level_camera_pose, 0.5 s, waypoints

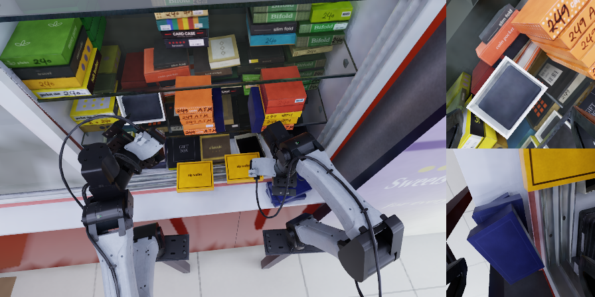R 178 750 330, 7 98 17, 5 -17 98, 98. L -209 546 371, 18 20 96, 67 69 -27, 97. Camera 896, -1 87 50, 100 1 0
R545688333507598517505483598098 L448637343518520596567569473097

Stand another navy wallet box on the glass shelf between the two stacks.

R545693327532594513468498595098 L439641339506536593589541479098
